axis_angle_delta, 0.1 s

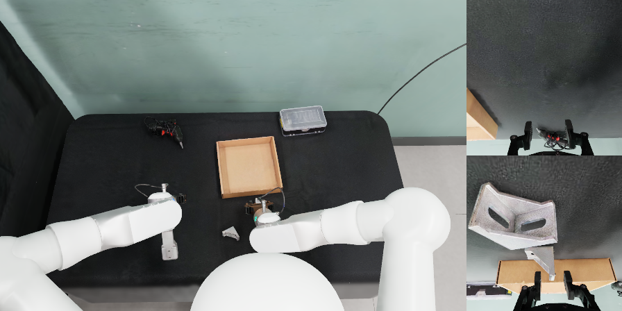R 486 -36 50, 61 6 -79, -10 99 0, 31. L 488 228 101, 49 5 -87, -10 100 0, 46. Camera 36 39 1186, 48 0 -88, -1 -100 -1

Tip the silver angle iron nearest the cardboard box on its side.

right position: 0.4 0.1 -0.6; rotation: 1.00 0.07 0.07 0.2; gripper: 2.0
left position: 0.0 0.0 0.0; gripper: 4.7
